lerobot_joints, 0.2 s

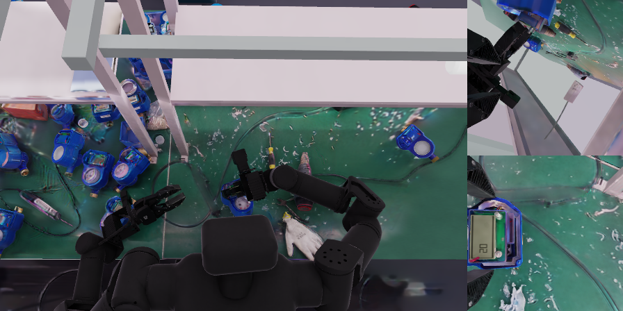R joints -45 -39 68 -115 -126 40 -73, 332 -25 118, 17 23 -96, 35 -92 -16, 90. L joints 31 36 13 -99 158 67 19, 290 179 239, 50 -86 -1, 45 25 86, 39. Camera 25 15 1392, 33 -2 -95, -1 -100 2
{"right_j1.pos": -45.1, "right_j2.pos": -39.0, "right_j3.pos": 67.7, "right_j4.pos": -114.6, "right_j5.pos": -126.5, "right_j6.pos": 40.5, "right_j7.pos": -72.7, "right_grip.pos": 83, "left_j1.pos": 31.3, "left_j2.pos": 36.0, "left_j3.pos": 12.9, "left_j4.pos": -99.1, "left_j5.pos": 158.4, "left_j6.pos": 66.8, "left_j7.pos": 19.1, "left_grip.pos": 37}

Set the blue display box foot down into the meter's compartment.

{"right_j1.pos": -47.9, "right_j2.pos": -40.9, "right_j3.pos": 65.2, "right_j4.pos": -119.6, "right_j5.pos": -133.9, "right_j6.pos": 39.8, "right_j7.pos": -78.3, "right_grip.pos": 83, "left_j1.pos": 31.3, "left_j2.pos": 36.0, "left_j3.pos": 12.9, "left_j4.pos": -99.1, "left_j5.pos": 158.4, "left_j6.pos": 66.8, "left_j7.pos": 19.1, "left_grip.pos": 37}
